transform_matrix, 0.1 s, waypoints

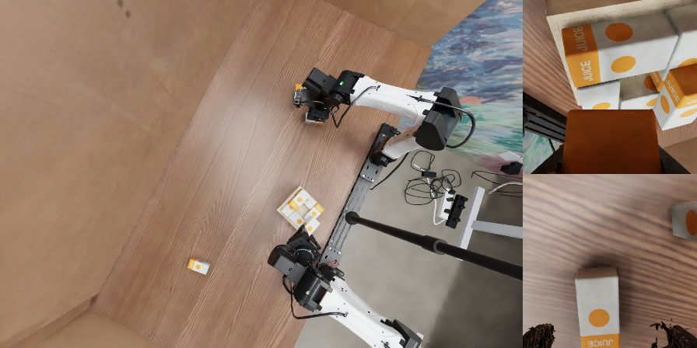R 324 -288 99, 17 -2 -99, 29 -95 7, 60. L 162 135 155, 3 -57 -82, 92 -31 25, 36. Camera 366 72 964, 3 -6 -100, -90 -44 0
right matrix: 0.942 0.290 0.170 0.324 0.298 -0.954 -0.022 -0.288 0.155 0.072 -0.985 0.099; gripper: 0.060
left matrix: 0.396 0.918 0.027 0.162 0.758 -0.310 -0.574 0.135 -0.518 0.248 -0.819 0.155; gripper: 0.036

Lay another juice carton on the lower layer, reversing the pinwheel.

right matrix: 0.941 0.311 0.134 0.314 0.315 -0.949 -0.010 -0.287 0.124 0.051 -0.991 0.086; gripper: 0.061
left matrix: 0.377 0.926 -0.002 0.160 0.731 -0.299 -0.613 0.127 -0.568 0.230 -0.790 0.156; gripper: 0.026
